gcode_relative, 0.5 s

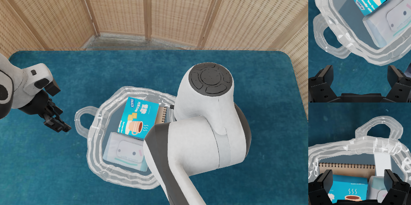R 386 -96 244, 0 -2 -100, -100 5 0, 68. L 376 286 235, -16 -29 -94, -71 -63 31, 72. Camera 232 -7 856, 35 1 -94, 8 -100 2

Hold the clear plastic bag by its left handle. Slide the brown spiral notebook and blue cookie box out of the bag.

T1 G91 G1 X17.5 Y42.6 Z-18.9 A0.2 B-0.4 C-1.0 S68.0
T2 G91 G1 X14.8 Y11.4 Z-21.2 A-3.0 B4.2 C11.7 S67.5
